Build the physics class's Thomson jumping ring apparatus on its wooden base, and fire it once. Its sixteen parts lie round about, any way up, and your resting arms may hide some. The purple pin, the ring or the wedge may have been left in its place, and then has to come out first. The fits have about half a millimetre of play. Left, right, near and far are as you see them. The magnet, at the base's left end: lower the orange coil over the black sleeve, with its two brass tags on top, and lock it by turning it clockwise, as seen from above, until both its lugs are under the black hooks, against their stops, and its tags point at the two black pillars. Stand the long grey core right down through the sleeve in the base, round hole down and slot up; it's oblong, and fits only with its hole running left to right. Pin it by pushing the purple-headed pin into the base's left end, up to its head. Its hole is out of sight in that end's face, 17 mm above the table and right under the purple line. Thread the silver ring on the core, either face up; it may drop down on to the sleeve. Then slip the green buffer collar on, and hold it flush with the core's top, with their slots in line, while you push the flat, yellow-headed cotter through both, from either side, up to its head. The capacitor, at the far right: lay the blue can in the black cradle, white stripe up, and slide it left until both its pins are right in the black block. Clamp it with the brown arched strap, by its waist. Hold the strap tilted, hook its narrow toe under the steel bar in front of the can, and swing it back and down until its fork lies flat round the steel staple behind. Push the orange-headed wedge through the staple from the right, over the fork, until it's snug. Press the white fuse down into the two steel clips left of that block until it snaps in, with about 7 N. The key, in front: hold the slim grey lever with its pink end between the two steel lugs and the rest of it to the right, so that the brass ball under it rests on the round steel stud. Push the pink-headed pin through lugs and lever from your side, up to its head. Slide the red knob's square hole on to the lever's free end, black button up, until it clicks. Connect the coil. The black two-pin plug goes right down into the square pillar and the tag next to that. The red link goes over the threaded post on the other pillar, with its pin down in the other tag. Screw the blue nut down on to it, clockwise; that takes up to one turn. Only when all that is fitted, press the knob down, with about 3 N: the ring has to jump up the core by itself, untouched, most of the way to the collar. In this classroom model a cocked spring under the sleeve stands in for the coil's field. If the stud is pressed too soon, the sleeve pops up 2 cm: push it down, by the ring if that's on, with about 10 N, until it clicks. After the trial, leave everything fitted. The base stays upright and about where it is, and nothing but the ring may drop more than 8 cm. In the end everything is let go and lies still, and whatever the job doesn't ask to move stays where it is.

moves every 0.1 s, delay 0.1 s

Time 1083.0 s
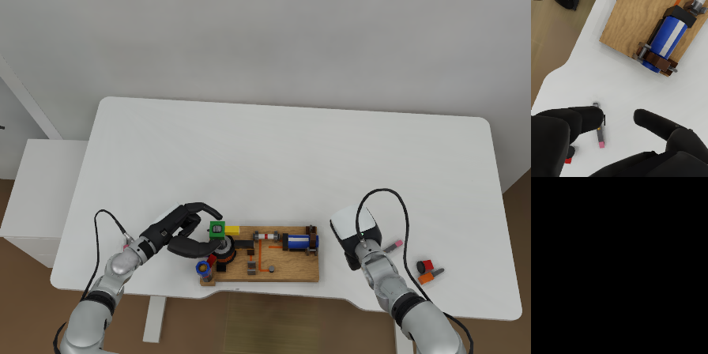C563 R544760340507599511453493588029e561689273 L464750346596527501497504600049e413714281

R526519498501495495500
R527523498502495494500e503514501
R534529497502494493500e503518502
R523516501503496495500
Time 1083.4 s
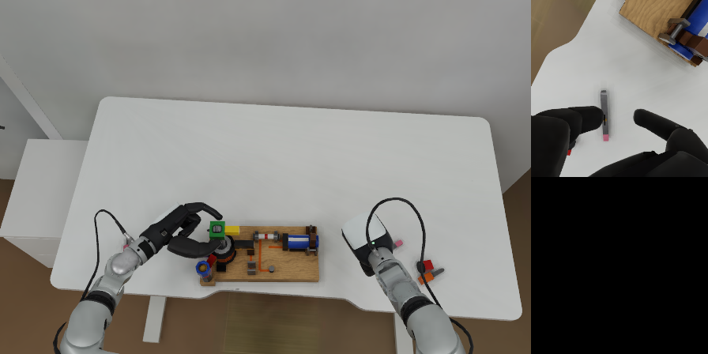C563 R552769337512599511447497585029e562692274 L464750346596527501497504600049e413714281

R520513505504496496500
R520518503503497496500
R523523500502498495500
R521517498501500496500
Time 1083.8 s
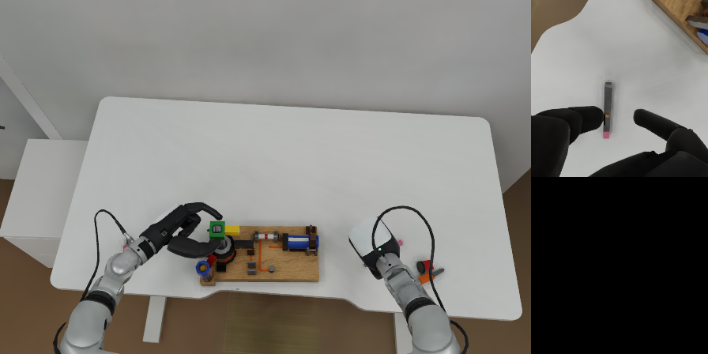C563 R557775339516597517441496580029e562697276 L464750346596527501497504600049e413714281

R517515498
R514514498500501498500
R513514498
R512512498
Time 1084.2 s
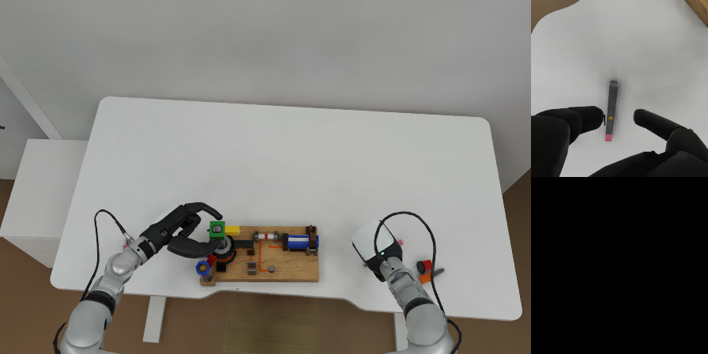C563 R559780339517597518439496579029e561701278 L464750346596527501497504600049e413714281

R511510497
R510509497
R510509498
R509510498
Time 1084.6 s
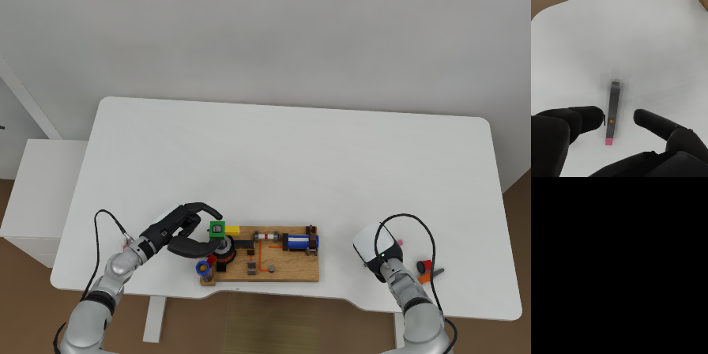C563 R560782340518597518439496579029e560703279 L464750346596527501497504600050e413714281

R510510498
R509506497
R509504497
R508502497
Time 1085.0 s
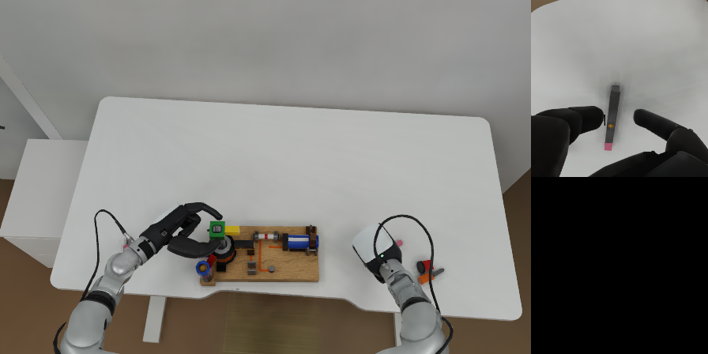C563 R560784340518597518439496579029e560705279 L464750346596527501497504600050e413714281

R508502497
R508502497
R508502497
R507502497
R505501497
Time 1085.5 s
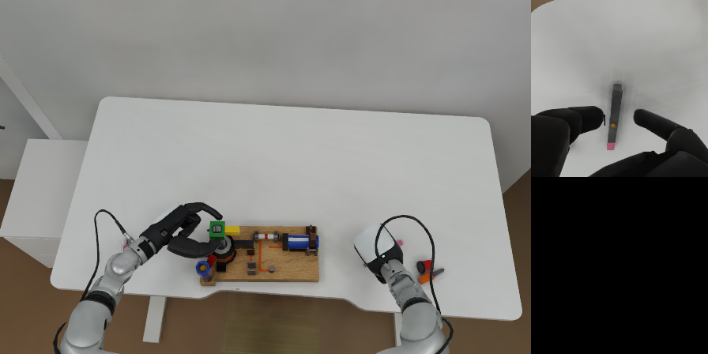C563 R562784339518597518440497580029e560705279 L464750346596527501497504600050e413714281

R503500499
R501500500
hold
hold
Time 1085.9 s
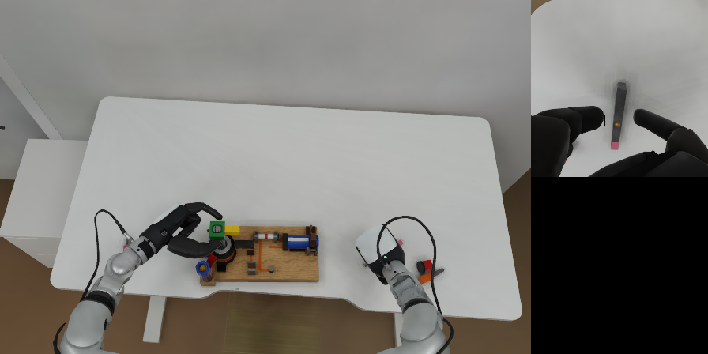C563 R562784339518597517441497580029e559707280 L464750346596527501497504600050e413714281

hold
R502513502
R504524504500502499500
R506519505
R510508507502502499500
R508504507
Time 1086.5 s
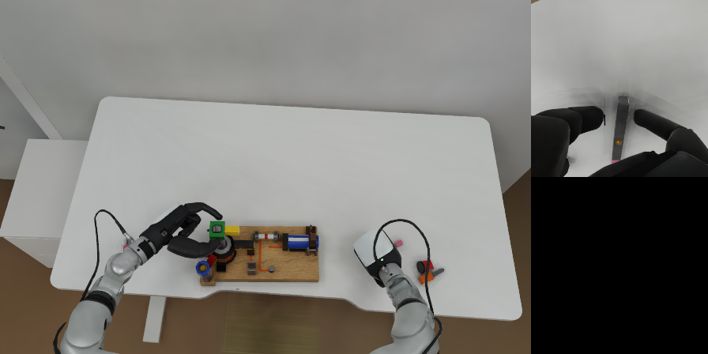C563 R563792340519597516442498581029e557712281 L464750346596527501497504600050e413714281

R504503505501500500490
R503500503501501500490
R501499501
hold
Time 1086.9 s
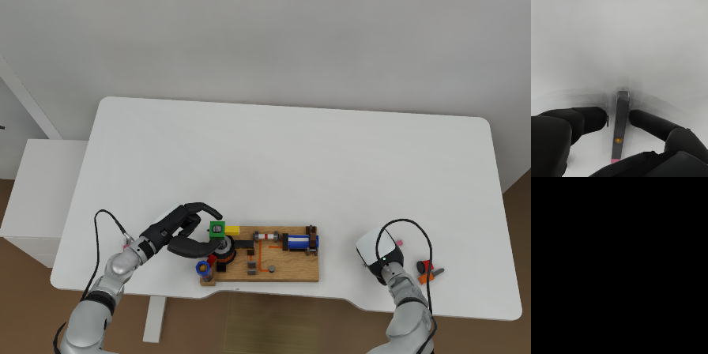C563 R564793340519597517442497581021e556714282 L464750346596527501497504600050e413714281

hold
R501499501
R501501501
R501503501
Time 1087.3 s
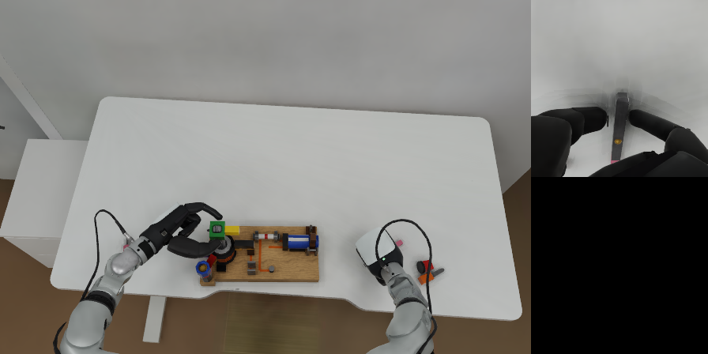C563 R564793340519597517442497581021e556714282 L464750346596527501497504600050e413714281

R500503501
R499503501
R499503500
R499502499
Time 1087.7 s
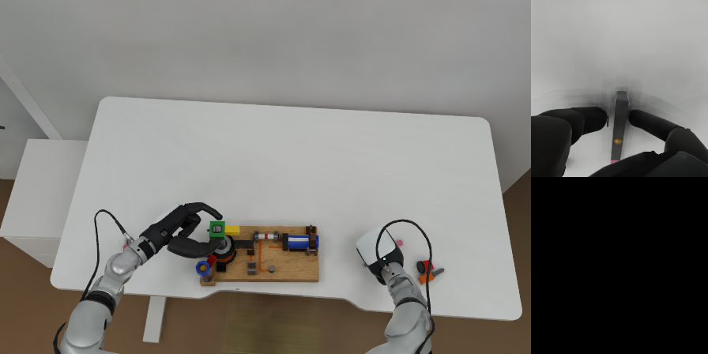C563 R565793341519596518442496582021e556715282 L464750346596527501497504600050e413714281

R498502498499499500482
R498503498499499500482
R499503498499500500495
R499503498499500500494
